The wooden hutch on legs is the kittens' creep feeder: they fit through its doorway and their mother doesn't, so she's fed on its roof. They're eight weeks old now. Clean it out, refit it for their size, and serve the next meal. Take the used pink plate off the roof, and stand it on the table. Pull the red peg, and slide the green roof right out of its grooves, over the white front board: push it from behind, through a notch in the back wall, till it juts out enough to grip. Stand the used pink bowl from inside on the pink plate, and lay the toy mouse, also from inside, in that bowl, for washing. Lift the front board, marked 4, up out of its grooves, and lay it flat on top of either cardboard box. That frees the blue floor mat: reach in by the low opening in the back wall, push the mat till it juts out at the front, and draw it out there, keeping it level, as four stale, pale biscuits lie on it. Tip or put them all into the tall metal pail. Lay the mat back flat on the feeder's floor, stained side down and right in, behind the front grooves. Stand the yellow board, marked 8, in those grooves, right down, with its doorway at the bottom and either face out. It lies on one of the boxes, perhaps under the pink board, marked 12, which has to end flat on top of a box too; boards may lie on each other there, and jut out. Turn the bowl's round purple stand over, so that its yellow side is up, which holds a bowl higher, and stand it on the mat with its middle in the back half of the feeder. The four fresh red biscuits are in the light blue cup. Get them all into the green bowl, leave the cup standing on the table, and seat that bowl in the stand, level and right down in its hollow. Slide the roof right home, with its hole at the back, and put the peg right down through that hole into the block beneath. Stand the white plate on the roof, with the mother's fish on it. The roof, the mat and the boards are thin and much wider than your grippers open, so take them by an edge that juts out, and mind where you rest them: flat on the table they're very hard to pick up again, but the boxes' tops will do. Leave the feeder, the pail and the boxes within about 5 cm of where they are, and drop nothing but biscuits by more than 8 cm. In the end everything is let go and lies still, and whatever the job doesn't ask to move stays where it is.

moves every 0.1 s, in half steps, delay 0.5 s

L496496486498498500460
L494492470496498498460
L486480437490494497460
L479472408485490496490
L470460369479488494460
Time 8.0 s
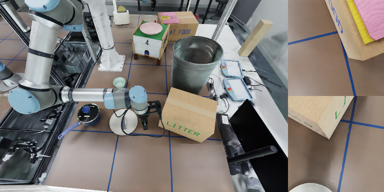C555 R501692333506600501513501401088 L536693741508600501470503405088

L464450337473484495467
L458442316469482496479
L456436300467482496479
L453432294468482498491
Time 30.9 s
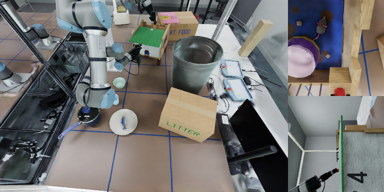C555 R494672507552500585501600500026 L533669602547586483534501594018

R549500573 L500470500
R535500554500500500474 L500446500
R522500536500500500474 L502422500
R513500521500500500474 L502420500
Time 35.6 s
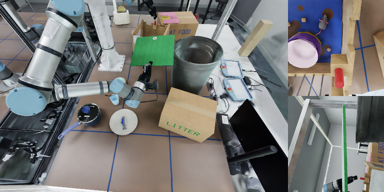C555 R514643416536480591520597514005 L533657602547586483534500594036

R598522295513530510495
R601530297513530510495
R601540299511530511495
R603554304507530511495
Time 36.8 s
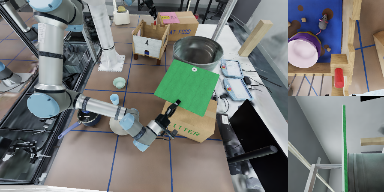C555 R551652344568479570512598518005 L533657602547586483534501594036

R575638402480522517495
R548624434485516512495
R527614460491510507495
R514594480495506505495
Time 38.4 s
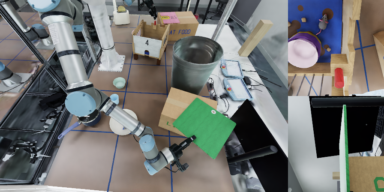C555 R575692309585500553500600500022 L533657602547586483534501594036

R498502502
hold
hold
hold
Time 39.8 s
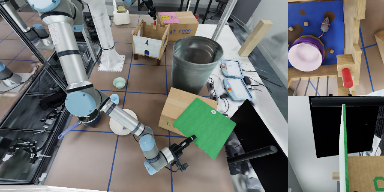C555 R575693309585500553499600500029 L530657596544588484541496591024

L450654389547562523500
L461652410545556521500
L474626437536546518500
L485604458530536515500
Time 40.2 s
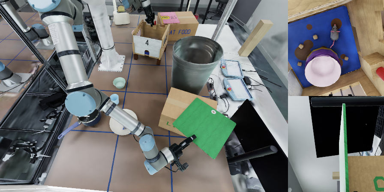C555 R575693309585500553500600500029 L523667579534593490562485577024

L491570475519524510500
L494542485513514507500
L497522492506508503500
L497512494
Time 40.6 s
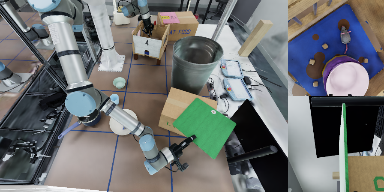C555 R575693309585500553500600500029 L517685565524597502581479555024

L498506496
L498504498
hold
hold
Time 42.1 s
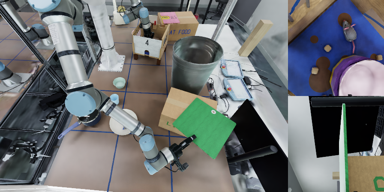C555 R575693309585500553500600500029 L516699561520598509589478541024

L500506500500500500490
L500504500
L500504502
L498504502
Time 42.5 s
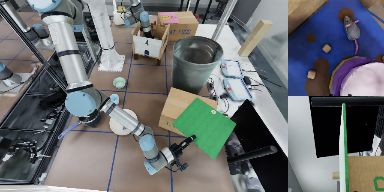C555 R575693309585500553500600500029 L518707562520598509589478541024

L498504502
L498504502
L498504502
L498504502
L498504502
L498504502
L498504502
L498504502
L498504502
R487500493 L498488502
R474500485 L498472502
R444500466 L498438502
R417502449 L500404500
R395494462499502510500 L502368500
R379486480500506520500 L502342500
R367470532502504530500 L502324500
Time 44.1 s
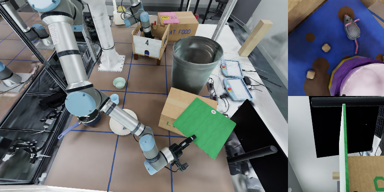C555 R575692309585500553500600500029 L518708562520598509589478541004

R358458577504500536500 L500312502
R362448623508492535500 L499308506500496498497
R367442655510486533500 L497306512
R380440678512478531500 L483312546497488492497
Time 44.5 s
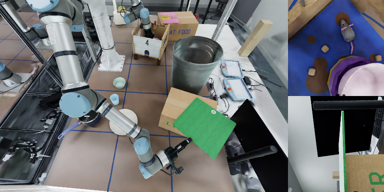C555 R567692305585501553499600500029 L518698562520598509589478541003

R392440692513474529500 L471320580497482488497
R403442703513468527500 L458344622496476486497
R412444708511466527500 L450368655494472485497
R421444711509462527500 L449406681494470487497
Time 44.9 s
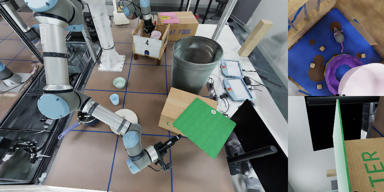C555 R551688311584511553486599502029 L518677562520598509588478541003

R427444712507460527500 L447440700493470489497
R431444714506456530500 L453482709493470495497
R435444715504454532500 L455512715492470497497
R439444715500452534500 L459544712492470501497
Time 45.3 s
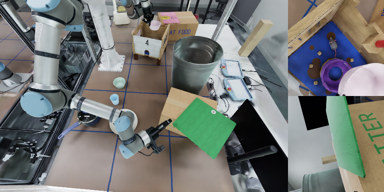C555 R538681333577518562474596505029 L515656570523597509585475547003

R441444715496450535500 L462564708492470503497
R445442714492448537500 L462586700492472503497
R447440716490446537500 L461602692492472503497
R451440715487444540500 L455618679492472503497
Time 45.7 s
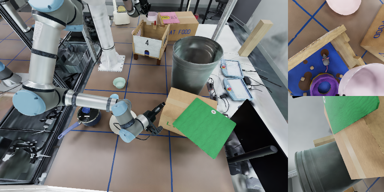C555 R529674359563524574462593503029 L509648592526596510577473557003

R453440715485444540500 L452632669494472503497
R457440715479442541500 L446644658497474504497
R459440714476442539500 L441656650499474506497
R463442716472442538500 L439664642501476508497
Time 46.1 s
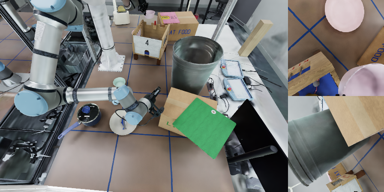C555 R523667384543532585450586493029 L505655617524597510570476567003

R467444715468444536500 L436670637503476508497
R473448715464446533500 L435676631505478509497
R476452716461448531500 L434680625505478509497
R482456718459452525500 L437684616507480509497
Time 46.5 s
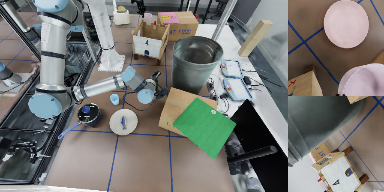C555 R518660410516542590440576475029 L499671637522597510562478575003

R484462719456456521500 L439686610507480507497
R488470721455462513500 L447676593507482505497
R492478720455466509500 L453664580505482505497
R498488722454470503500 L465634559504486503497
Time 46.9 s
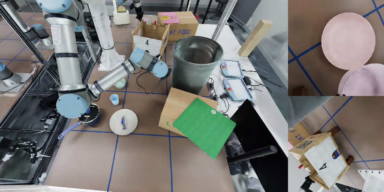C555 R514653436488553584438562452029 L492691653517598513555480581003

R503496723453474498500 L475606541502488502497
R505506725455478493500 L485582524502492502497
R507512725456482489500 L491564513
R507524725456484485500 L497560506
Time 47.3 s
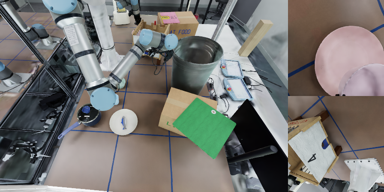C555 R513648462467564569444545431029 L485713666513598516549479585003

R507534723457486481500 L498562502
R502552717455488479500 L500556500
R499566712455488477500 L500550498
R494582684457488477500 L500534498
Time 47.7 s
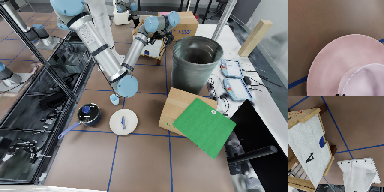C555 R513647489459576551453530417029 L482727672511598519545479587003

R489592660459488479500 L500522498
R486584619466490482500 L500512500500500500521
R484576585472492485500 L500506500500500500521
R486554552483494490500 L500504500500500500520
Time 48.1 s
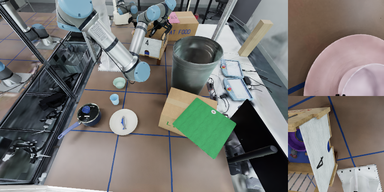C555 R514651515462586534460517410029 L481735673510598519544478587003

R490534531489496495500 L500502500500500500520
R492520517496498497500 L502500498500500500509
R495510509
R497506504
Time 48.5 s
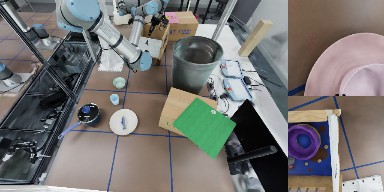C555 R514660533468593518464506407029 L481738672510598519544479587004

R496504502
R496502502
R496502502
R496502502
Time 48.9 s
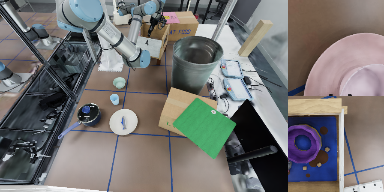C555 R512666539472595511467501406029 L481738672510598519544479587024

R496502502
hold
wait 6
R496514500
R492530503
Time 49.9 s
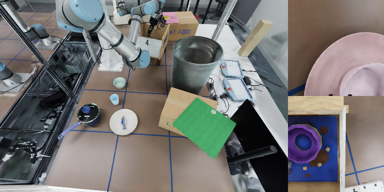C555 R512667540472596510467501406029 L482738672510598519544478587024

R484554504
R480574504
R478580505
R478578505
R484558504498500502472
R490538501498500502472
R494524501498500502472
R498514498
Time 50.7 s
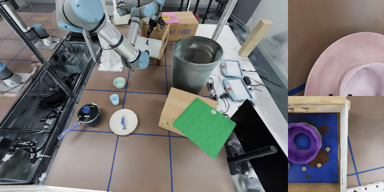C555 R511671540473596511467501406029 L482738672510598519544479587024

R500508498498500500485
R500506498500500500495
R500506498500500500495
R500506498500500500495
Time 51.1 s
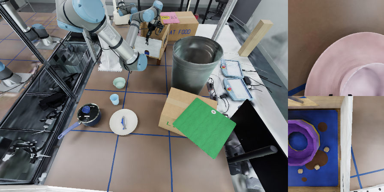C555 R508679541472595510467501406022 L482738672510598519544479587024

R500506498
R500506498
R500506498
R500506498
R500506498
R500506498
R500506498
R500506498
R500506498
R500492498 L498486498
R500476498 L495470495
R500450498 L492438487500502500524
R500422500 L492410481500506500524
R504386500 L500390470504530503524
R502360500 L509376461511552507523
R502348500 L526368447515576510509
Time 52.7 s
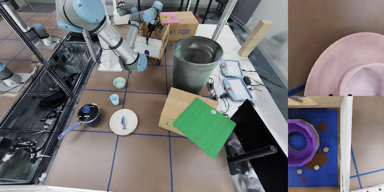C555 R508679541472595510467500406005 L481738672510598519544479587024

R502344500 L539364435518594512500
R502358500 L553362425520604514500
R500372500 L564364416520610514500
R499384494498502500495 L572366409520612514500
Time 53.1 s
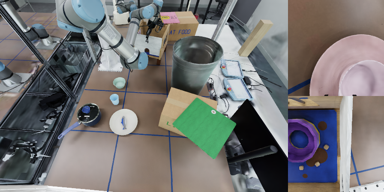C555 R508672541472595510467500406005 L481728670511598519548478585043

R497394490496504498495 L577366406520614514500
R492414451489512493495 L579368404520614514500
R488432413482518486495 L583370401520616512500
R486466365474520481495 L583372399520616512500
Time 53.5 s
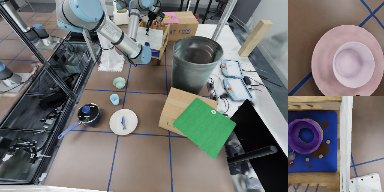C555 R508654541472595510467500406005 L485713663513597522576476561048

R485494327469522476495 L582374397520616512500
R486524300465518476495 L580378394522616514500
R488540286465514476495 L575382390522616514500
R492552279461510476495 L569392385522614515500
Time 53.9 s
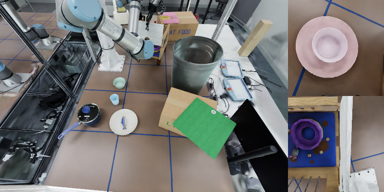C555 R507642539473596508465498406005 L494697652518596522596477517048

R493556277461506478495 L564398381522614515500
R497558275457500479495 L553416375522614517500
R499560274453496481495 L543432368522614519500
R507558276450490484495 L528460364523614521500
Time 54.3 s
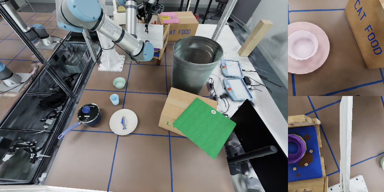C555 R506640521482598499457491410005 L504683640524595520594483469048

R513558275446484486495 L515484359523614521500
R523554276440478487495 L502524365521614524500
R529552275436474490495 L489558370521614526500
R538550276431468492495 L483596389523612527500
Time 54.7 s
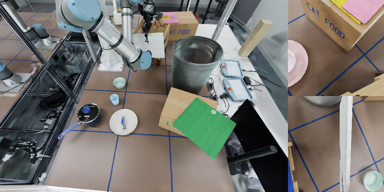C555 R505646495491598483453481414005 L511671626526595517569494428048

R544546277425466495495 L478624404523612527500
R550544278419462500495 L483650424521612528500
R556542280414460502495 L488666437521612528500
R563542283408458507495 L497662456519604526500
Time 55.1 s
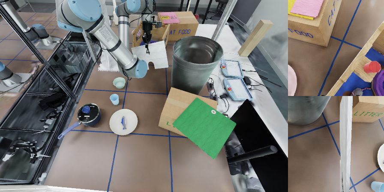C555 R506654468499592462456465417005 L514668610525596514528506404048

R567544287404456509495 L502652469517596524500
R576552293401454514495 L506624483515576520500
R583558301399452516495 L509596491512560517500
R598576323401448518495 L507564495507540511500
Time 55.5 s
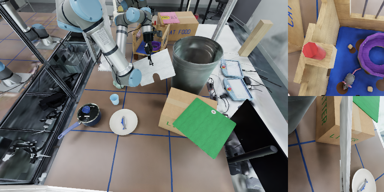C555 R512660441508577436466442426005 L512682598520597513481517403048

R610592344406444519495 L504538498505524507500
R607604384418448520495 L502520498502512504500
R601612417428450521495 L500510498500506502500
R568608449450464516495 L500504498
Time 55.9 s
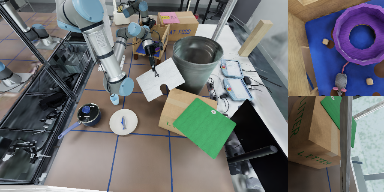C555 R520665416520547414480416449005 L512700594515598513443520420048

R541604473467476510495
R520588485481486506495
R507574493490494503495
R503550496
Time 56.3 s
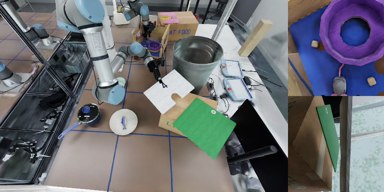C555 R532675397538514408494402482005 L513706593514598514433519428048

R502532496
R500516498498500500523
R500508498500500500523
R500504498500500500523
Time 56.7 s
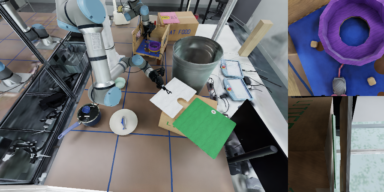C555 R539688393548502412500400498005 L513706593513598514432519429048

R500502498500500500523
R500502498500500500512
hold
hold
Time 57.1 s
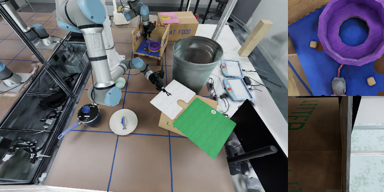C555 R539692392549501413501400500005 L513706593513598514432519429048

L502512502
L504524503
L507542505
L509558509
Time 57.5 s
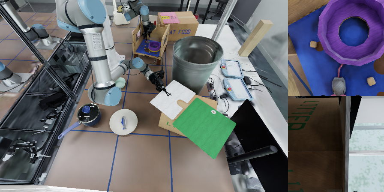C555 R539693392549501413501400500028 L513706593513598514432519429048

L509564509
L509566511
L507558509
L507552509
L505536505500500500460
L502524504500500500460
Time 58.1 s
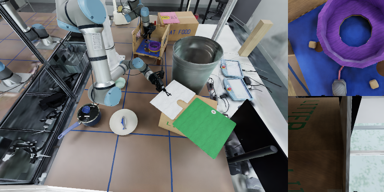C555 R539693392549501413501400500028 L514709593513598514432519429048

L500514502500500500460
L500508502
L498504502500500500466
L498504502500500500473
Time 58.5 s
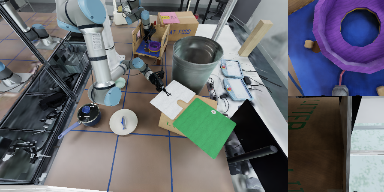C555 R539693392549501413501400500028 L515717595513598514432519429048

L498502502500500500473
L498502502500500500473
hold
hold
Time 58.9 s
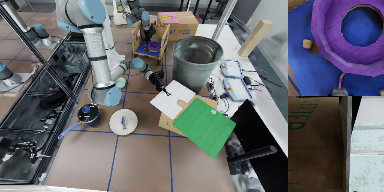C555 R539693392549501413501400500028 L515719595513598513432519429027

hold
hold
hold
hold
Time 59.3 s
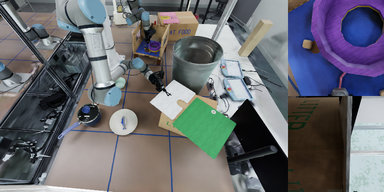C555 R539693392549501413501400500028 L516719595514598513432519429027

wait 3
R492498515 L496486498
R483498528 L493470495
R465500563500500502505 L484438484
R449500593500498502505 L476406469
R442502634507486521505 L471376459
R440502668515474539505 L466354454
R449500695521464556500 L471334457
R457500715524456568500 L477318460
R467498726525450572500 L482308466
R474496733527448573500 L486302469
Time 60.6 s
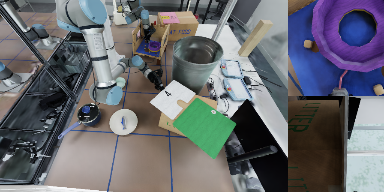C555 R536692398549501413501400500030 L514714593513598513432519429027

R480496738527444573500 L487300477
R484494740527444573500 L486302486
R487494741527440573500 L487328542494500499490
R489492743527440571500 L485354596490500497490
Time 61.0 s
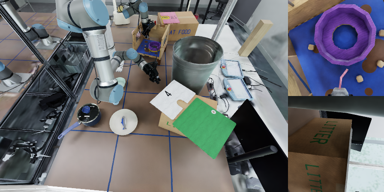C555 R530693420558518421521402494033 L510695588513598513432519429027

R489492745529436571500 L484396653490500497490
R491492745529436571500 L483430691490500497490
R493492745528434569500 L479468714494498499490
R493492745528432569500 L479494724
